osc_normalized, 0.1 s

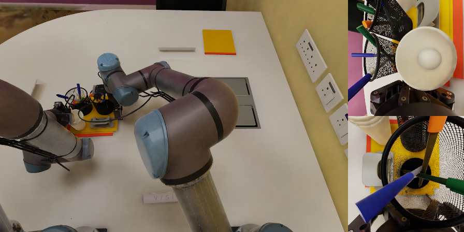R 558 218 0, 0 3 -100, 100 5 0, 88. L 528 452 14, 64 2 -77, -77 -4 -64, 0. Camera -10 5 857, 53 -3 -85, -2 -100 3

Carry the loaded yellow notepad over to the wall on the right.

[0.001, 0.003, 0.006, 0.000, 0.000, 0.000, -1.00, -0.001, -0.003, 0.006, 0.000, 0.000, 0.000, 1.00]
